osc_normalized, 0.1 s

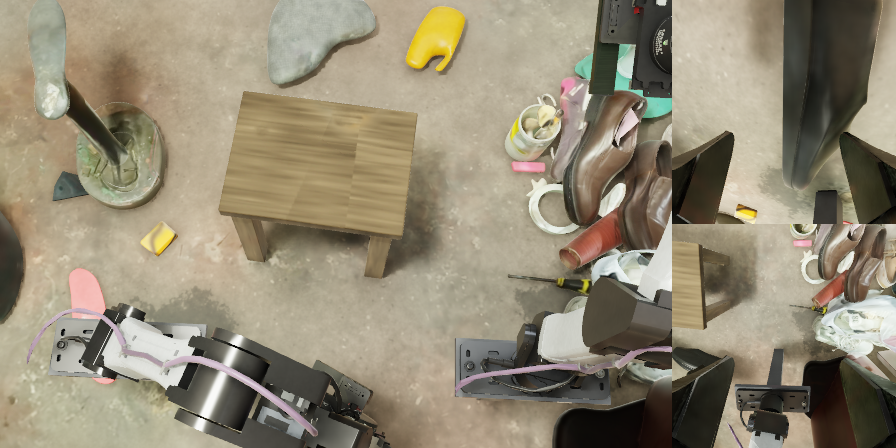R 279 -322 606, 48 1 -88, 0 -100 -1, 87. L -49 17 122, 10 -30 -95, -89 40 -22, 87. Camera -115 -15 1292, 30 2 -95, 5 -100 0

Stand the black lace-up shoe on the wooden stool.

[0.000, 0.000, 0.000, 0.000, 0.000, 0.000, -1.00, -0.022, 0.015, -0.008, 0.004, 0.000, -0.007, -1.00]
